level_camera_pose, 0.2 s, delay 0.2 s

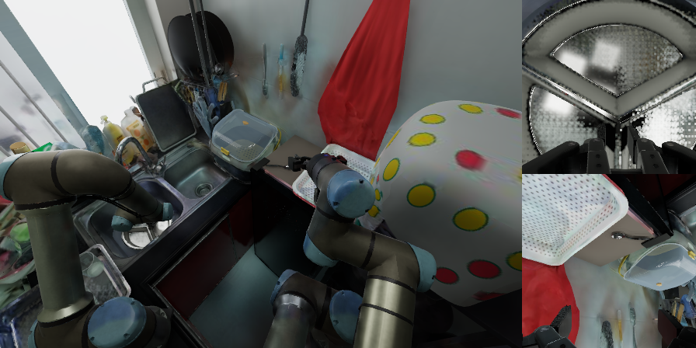R 147 486 495, -3 52 85, -100 -1 -3, 88. L -577 1068 596, -6 100 4, -90 -7 42, 25. Camera 1104, 0 75 66, 100 0 0
R537622374497552585400499497088 L356767399494600504410493542025

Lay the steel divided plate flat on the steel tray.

L359747394493600506410492542000
